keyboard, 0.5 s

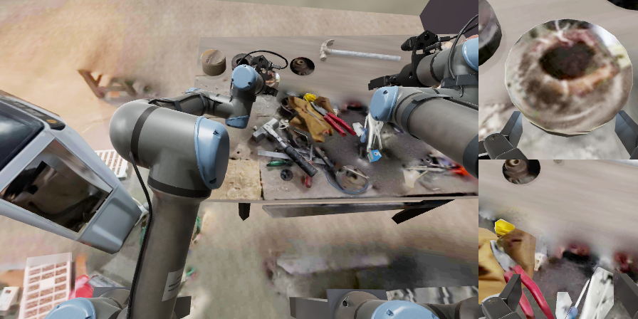R 455 573 579, -10 82 56, 99 2 16, 88. L 90 759 747, 27 76 59, 91 0 -41, 86. Camera 778, -1 88 48, 100 1 0

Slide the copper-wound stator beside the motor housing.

R> x1 L> d15 w44 i1 q1 x1
